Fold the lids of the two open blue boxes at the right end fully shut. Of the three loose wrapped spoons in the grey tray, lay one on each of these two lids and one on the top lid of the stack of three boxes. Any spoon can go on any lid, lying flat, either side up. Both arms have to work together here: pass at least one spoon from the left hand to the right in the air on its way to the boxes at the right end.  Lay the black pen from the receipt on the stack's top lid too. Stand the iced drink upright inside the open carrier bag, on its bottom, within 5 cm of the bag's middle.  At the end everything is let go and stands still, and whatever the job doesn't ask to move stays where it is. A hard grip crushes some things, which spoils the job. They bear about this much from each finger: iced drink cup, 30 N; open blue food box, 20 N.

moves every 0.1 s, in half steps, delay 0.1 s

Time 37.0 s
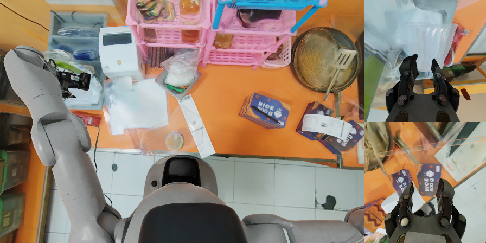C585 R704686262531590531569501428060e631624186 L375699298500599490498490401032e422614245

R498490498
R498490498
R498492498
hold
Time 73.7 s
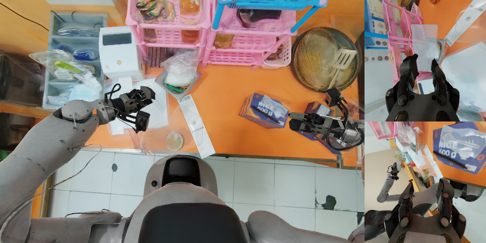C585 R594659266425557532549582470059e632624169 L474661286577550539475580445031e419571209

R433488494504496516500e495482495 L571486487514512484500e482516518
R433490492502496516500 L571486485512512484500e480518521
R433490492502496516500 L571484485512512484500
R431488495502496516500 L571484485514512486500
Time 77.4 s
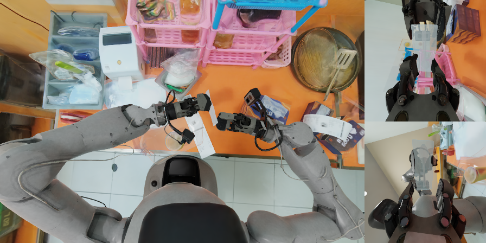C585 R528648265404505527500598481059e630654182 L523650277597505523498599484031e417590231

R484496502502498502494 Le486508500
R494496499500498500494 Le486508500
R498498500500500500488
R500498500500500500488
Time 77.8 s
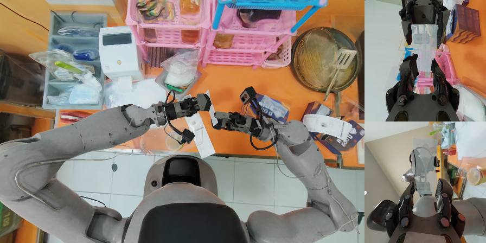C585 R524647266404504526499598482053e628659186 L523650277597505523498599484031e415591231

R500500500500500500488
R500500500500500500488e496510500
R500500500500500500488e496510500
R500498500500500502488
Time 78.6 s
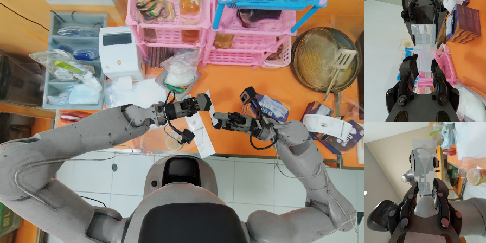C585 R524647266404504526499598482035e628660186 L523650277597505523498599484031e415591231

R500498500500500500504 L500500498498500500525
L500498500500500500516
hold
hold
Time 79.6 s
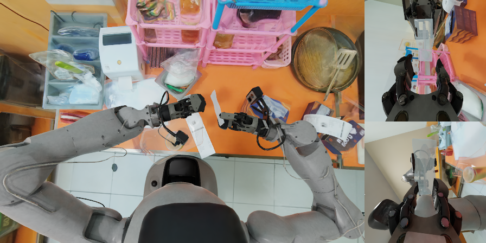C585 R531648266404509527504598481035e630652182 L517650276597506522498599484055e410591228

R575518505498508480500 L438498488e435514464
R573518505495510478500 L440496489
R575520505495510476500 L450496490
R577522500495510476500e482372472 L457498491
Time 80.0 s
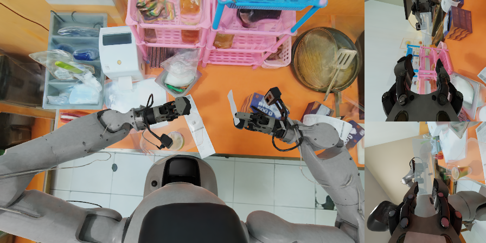C585 R543649266407519531513597480035e633635175 L506649273597506522498599484055e400592222

R575518503495510478500e479392476 L459500491
R575524503493508475500 L475500495e473510481
R577518504495510478500 L492500499e485510494
R575514503498510480500
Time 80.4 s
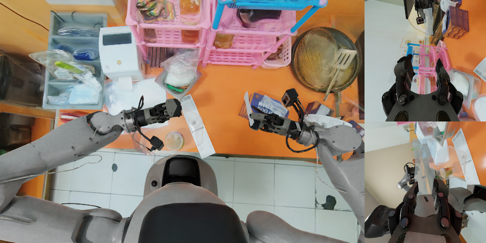C585 R557653266413534535526593475035e630615170 L499649272597506523498599483055e394593217

R575512503497508478500
R575512503497510478500
R573512503498510480500
R575512501496508480500
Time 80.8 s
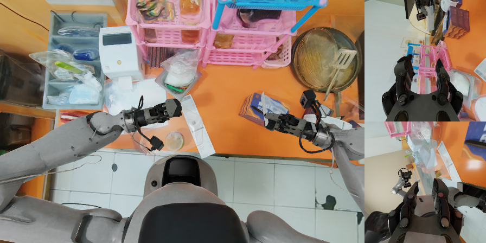C585 R573656267422548540539587471035e626607167 L499649272597506523498599484055e393593217

R577512502496510480500e482464498
R575514503498510480500e482466498
R574516499495508478500
R574514499495508478500
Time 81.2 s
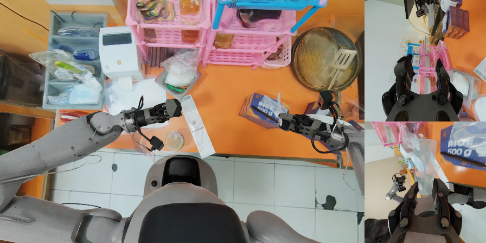C585 R588659267432559542549580467035e623601166 L499649272597506523498599483055e393594217

R573514501496510480500
R574514499496510480500
R576514497496508480500
R572514497498508480500
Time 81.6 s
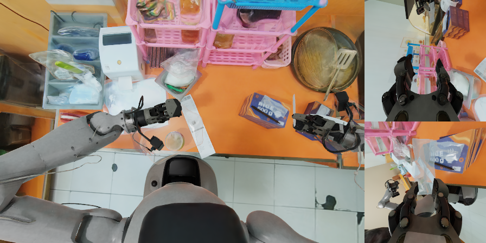C585 R602661267443570544558572461035e621598166 L499649272597506523498599483055e393594217

R572514495498508480500
R576514493496510480500
R573512491496510480500
R571514489496508480500
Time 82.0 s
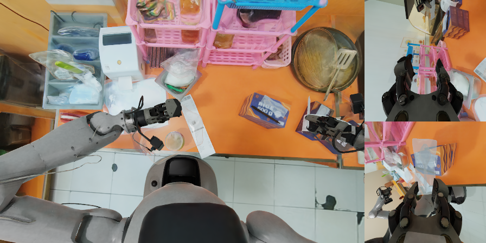C585 R617664266456578545565562456035e620596167 L499649272597506523498599483055e393594217

R573514489498508480500
R573514489498508480500
R573514487498508480500
R573514485497510478500
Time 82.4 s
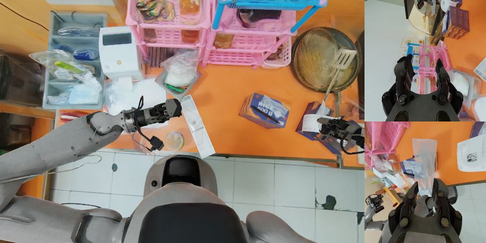C585 R631667264470584545571551452035e619594167 L499649272597506523498599483055e393594217

R570514483496510480500
R570514481496508480500 Le494508499
R574516481496508480500 Le494508499
R570514479496508480500
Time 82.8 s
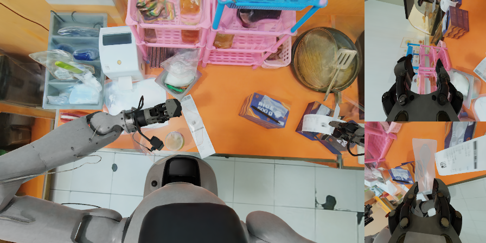C585 R645670261485588544574540446035e618593168 L499649272597506523498599483055e393594216

R570514479498508480500
R572514479498508480500
R570514479496508480500
R570514479496508480500
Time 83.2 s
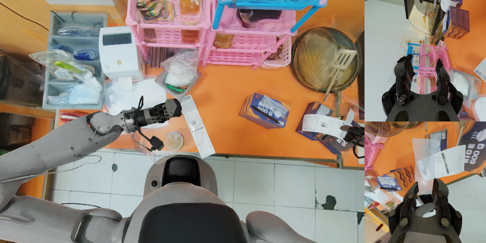C585 R659674257500591542576528441035e617592169 L499649272597506523498599483055e392594216

R572514479496508480500
R570514479498508480500
R568522479498510480500
R568528477495510478500
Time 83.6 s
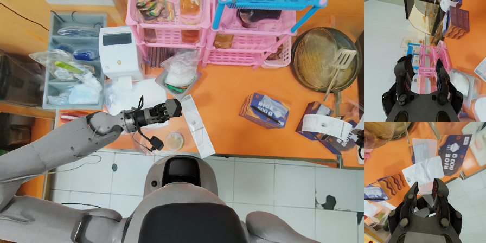C585 R671676254513590541576517437035e618592171 L499649272597506523498599483055e392594216

R556526481494508483500
R550534484496506484500
R554544483498506484500
R538540483497506490500
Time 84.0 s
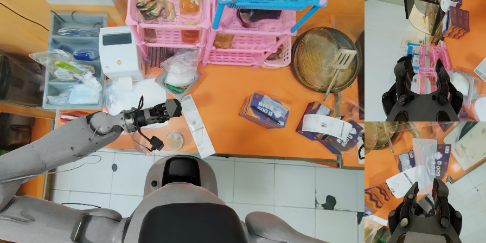C585 R685682251530588537574504432035e619595173 L499649272597506523498599483055e392594216

R529542488
R529548492
R523564493
R517570494
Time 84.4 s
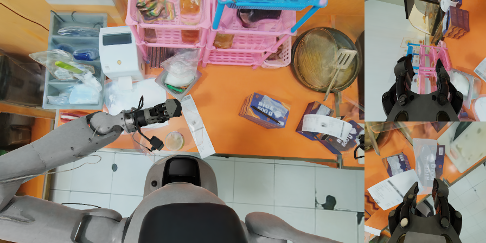C585 R691692249533587536572501431035e623600176 L499649272597506523498599483055e392594216

R512566497
R508556501
R506544501
R504524500
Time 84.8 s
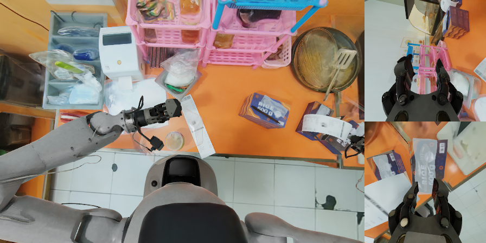C585 R693704248533588535572501431035e626607178 L499649272597506523498599483055e392594216

R504518500
R506518501
R504522501
R504518501
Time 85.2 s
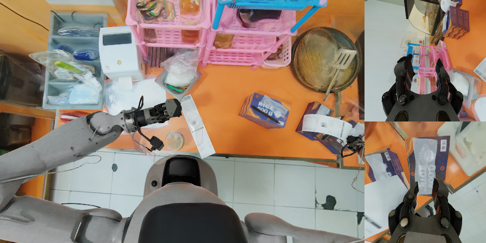C585 R694708248533588535572501431035e628610178 L499649272597506523498599483055e392594216

R504514501
R504512500
R504512501
R504512501
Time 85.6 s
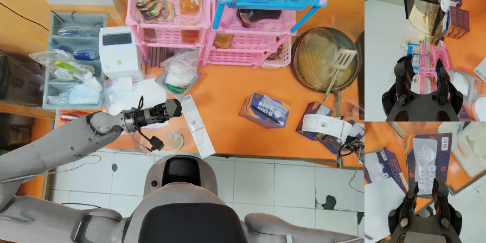C585 R694711248533588535572501431035e629612179 L499649272597506523498599483055e392594216

R504510501
R502504500
hold
hold
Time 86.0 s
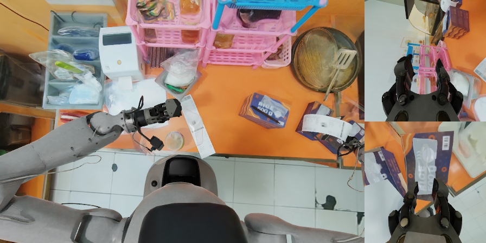C585 R695713248533588535572501431035e629614179 L499649272597506523498599483055e392594216

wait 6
R500508498
R500516498
R498520496
R498518498
R500510500500500500518
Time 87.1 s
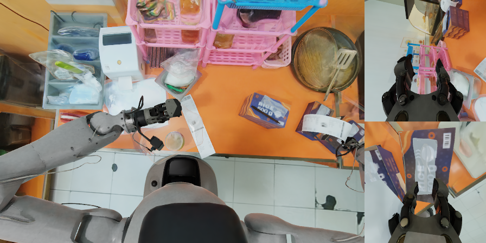C585 R695715248533588536572501431035e629615179 L499649272597506523498599483055e392594216

R500504500500500500518
R502500502500500500512
hold
hold
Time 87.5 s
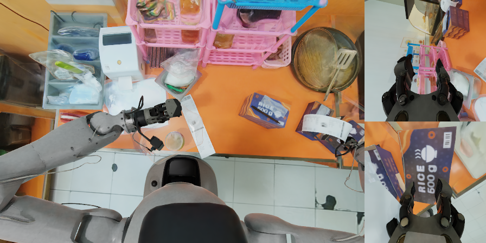C585 R695716248533587536572501431052e630615179 L499649272597506523498599483055e392594216

R498502498
hold
R496462500
R496420500
R496394502
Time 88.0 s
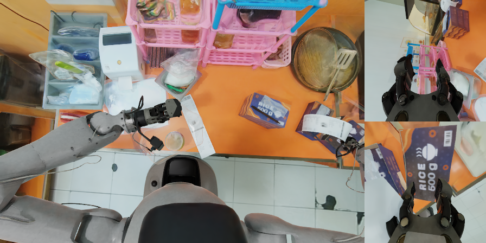C585 R694712248532588535572502431052e628613178 L499649272597506523498599483055e392594216

R492396501
R488400500
R488398501
R494438501
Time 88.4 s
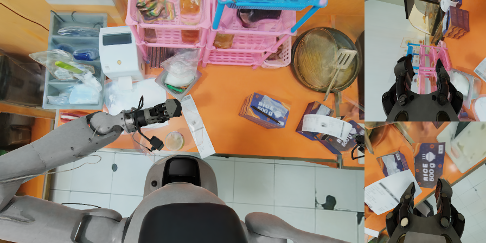C585 R691692248532588535572501431052e623601176 L499649272597506523498599483055e392594216

R502476500
hold
hold
hold
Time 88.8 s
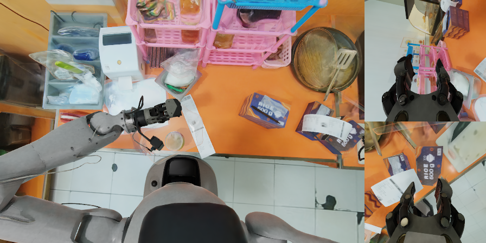C585 R691687248533588536572501431052e621597175 L499649272597506523498599483055e392594216

hold
hold
hold
hold
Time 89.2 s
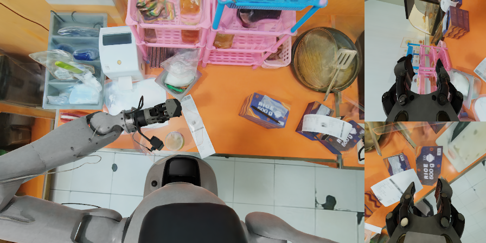C585 R691687248533588536572501431052e621597175 L499649272597506523498599483055e392594216

hold
hold
hold
hold
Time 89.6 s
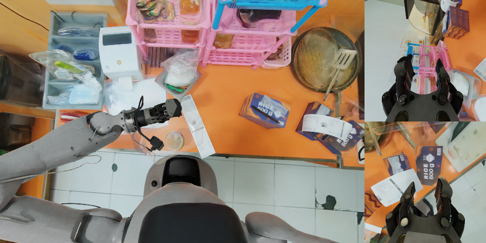C585 R691687248533588536572501431052e621597175 L499649272597506523498599483055e392594216

hold
hold
hold
hold
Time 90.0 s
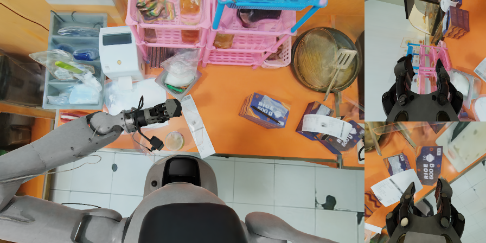C585 R691687248533588536572501431052e621597175 L499649272597506523498599483055e392594216

done
